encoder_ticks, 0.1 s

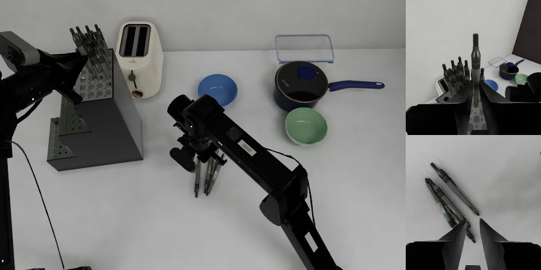R joints 43 137 137 -85 1 -94, 356 20 67, 3 5 -100, 68 73 6, 21. L joints 10 84 103 -37 47 14, 406 239 423, 76 -61 -24, -63 -78 0, 9. Camera 0 0 902, 44 1 -90, 0 -100 -1
2532,3603,3605,1082,2062,975,21,2156,3000,3217,1625,2578,2212,9

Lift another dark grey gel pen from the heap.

2531,3603,3600,1073,2055,857,22,2145,3012,3219,1638,2568,2205,0
